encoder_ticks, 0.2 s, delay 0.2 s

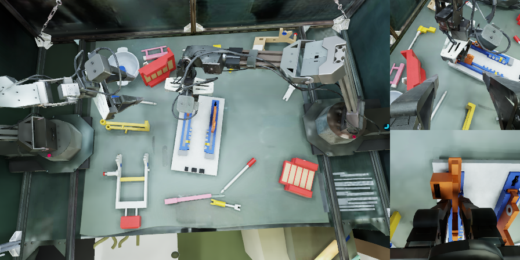R joints -19 36 -19 16 75 -103, 107 29 55, -28 6 -96, -17 -99 -2, 8. L joints 10 -43 50 20 28 -25, 87 170 241, 28 -78 -56, -93 -35 2, 63. Camera -204 20 861, 26 -1 -97, -6 -100 -1
1829,2462,1827,2235,2896,876,8,2156,1562,2621,2272,2364,1768,63

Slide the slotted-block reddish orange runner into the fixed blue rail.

1813,2477,1822,2229,2897,864,0,2156,1562,2621,2272,2364,1768,63
